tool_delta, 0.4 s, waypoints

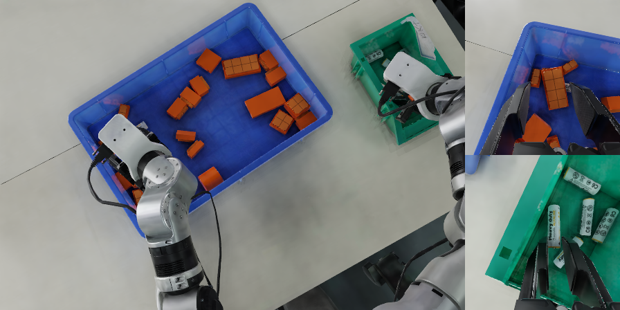R 281 977 317, -30 89 33, 58 -11 81, 14. L -178 947 234, -54 67 50, 67 -1 74, 44. Camera 1017, 0 98 22, 100 0 0

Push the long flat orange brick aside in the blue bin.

R490502501499497501515 L503507495500503502499
